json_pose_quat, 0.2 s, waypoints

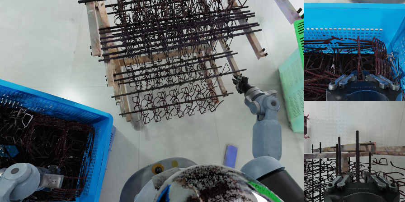R 435 -571 493, 79 -19 -59, -58 8 -81, 25. L 253 414 525, 5 6 -100, -90 44 -2, 13. Camera 122 37 1389, 35 -13 -93, -35 -94 0
{"right": {"position": [0.435, -0.571, 0.493], "rotation": [0.270, -0.570, 0.685, -0.365], "gripper": 0.025}, "left": {"position": [0.253, 0.414, 0.525], "rotation": [0.037, -0.528, 0.848, 0.013], "gripper": 0.013}}

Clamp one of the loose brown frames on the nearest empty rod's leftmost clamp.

{"right": {"position": [0.436, -0.571, 0.493], "rotation": [0.268, -0.567, 0.688, -0.366], "gripper": 0.026}, "left": {"rotation": [0.037, -0.529, 0.848, 0.014], "gripper": 0.000}}
